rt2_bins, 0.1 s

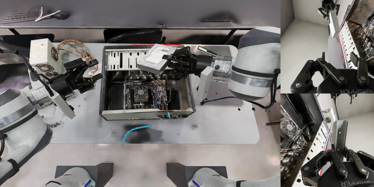R 484 -86 293, 35 87 -34, 33 22 92, 25. L 436 169 306, 56 -82 -12, -24 -1 -97, 70. Camera 169 20 797, 33 -1 -94, 1 -100 1

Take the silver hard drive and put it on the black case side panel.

0 128 117 128 120 133 128 255 128 127 128 128 128 128 53
